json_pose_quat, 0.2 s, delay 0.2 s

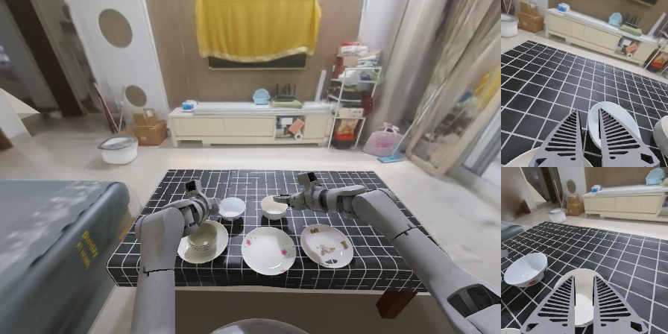R 685 -94 101, 66 51 -55, 52 -84 -15, 32. L 652 179 102, 80 -6 -60, 15 -95 29, 33. Base. Camera 39 24 675, 84 0 -55, 0 -100 0
{"right": {"position": [0.685, -0.094, 0.101], "rotation": [0.192, -0.856, -0.210, -0.433], "gripper": 0.032}, "left": {"position": [0.652, 0.179, 0.102], "rotation": [0.099, 0.885, 0.132, 0.435], "gripper": 0.033}, "base": [0.000, 0.000, 0.000]}

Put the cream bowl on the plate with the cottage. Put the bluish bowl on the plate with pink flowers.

{"right": {"position": [0.710, -0.133, 0.104], "rotation": [0.192, -0.853, -0.217, -0.435], "gripper": 0.034}, "left": {"position": [0.651, 0.178, 0.100]}}
